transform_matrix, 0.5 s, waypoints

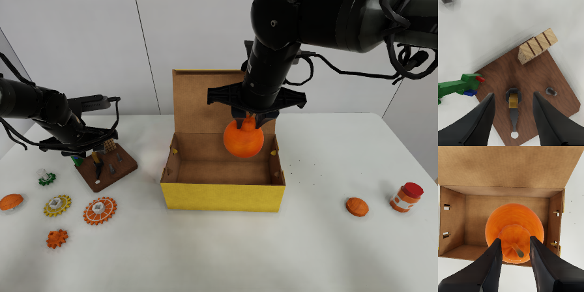R 381 -71 215, 36 9 -93, 2 -100 -9, 29. L 454 317 71, 40 10 -91, 23 -97 0, 41. Camera 15 -16 491, 73 1 -68, -1 -100 -2
right matrix: 0.934 0.021 0.357 0.381 -0.013 -0.995 0.094 -0.071 0.357 -0.093 -0.929 0.215; gripper: 0.029
left matrix: 0.888 0.233 0.397 0.454 0.213 -0.972 0.095 0.317 0.408 0.000 -0.913 0.071; gripper: 0.041

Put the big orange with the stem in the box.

right matrix: 0.929 0.124 0.348 0.363 0.083 -0.988 0.131 0.037 0.360 -0.093 -0.928 0.199; gripper: 0.000
left matrix: 0.888 0.233 0.396 0.454 0.213 -0.972 0.095 0.317 0.407 0.000 -0.913 0.070; gripper: 0.042
